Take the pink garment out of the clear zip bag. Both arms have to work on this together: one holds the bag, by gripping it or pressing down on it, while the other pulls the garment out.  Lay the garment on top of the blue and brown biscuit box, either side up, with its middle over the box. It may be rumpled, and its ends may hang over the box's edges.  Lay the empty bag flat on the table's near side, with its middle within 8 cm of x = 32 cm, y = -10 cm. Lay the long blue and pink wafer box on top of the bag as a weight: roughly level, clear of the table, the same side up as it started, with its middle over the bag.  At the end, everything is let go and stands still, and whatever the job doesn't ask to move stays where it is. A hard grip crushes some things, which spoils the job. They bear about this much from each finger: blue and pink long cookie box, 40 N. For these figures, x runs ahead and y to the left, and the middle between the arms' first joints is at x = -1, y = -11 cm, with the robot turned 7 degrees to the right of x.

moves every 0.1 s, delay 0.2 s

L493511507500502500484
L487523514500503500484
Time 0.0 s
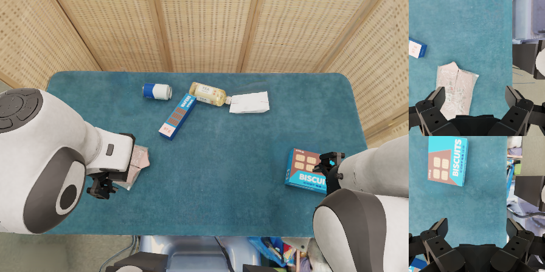C568 R572637266499600503491503400085e561555145 L447639277501600500492500400085e436555159

L480534521500505500488
L481533517499505501500
L480537518498506501484
L479538520499506501484
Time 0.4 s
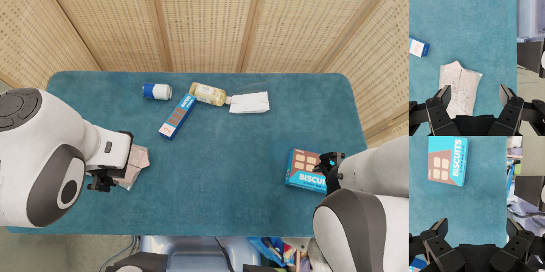C568 R572637266499600503491503400085e561555145 L444642280502600501490501400069e436554162

L477541523499507501488
L481534517499506501500
L480536518499506501485
L479537520499507502485
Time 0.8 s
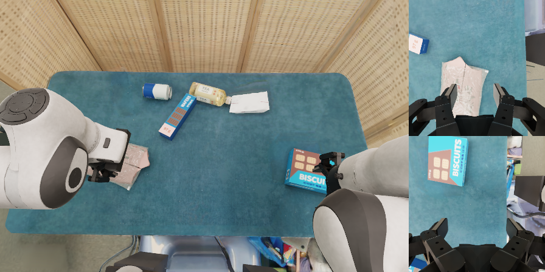C568 R572637266499600503491503400085e561555145 L439651286502600501486501401053e436550172

L476540523499507502488
L480533518499506501500
L480534520499506501484
L478534523499507501484
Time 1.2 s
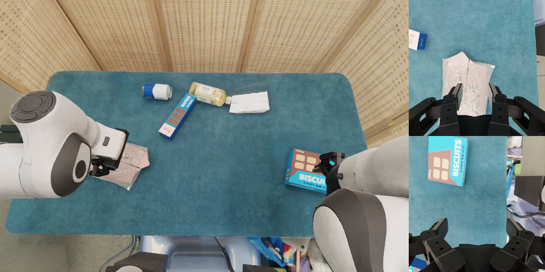C568 R572637266499600503491503400085e561555145 L434661291501600501481501402038e436548182

L476538526499507501488
L480531521499506501500
L479534522499506502484
L480535524499506501484
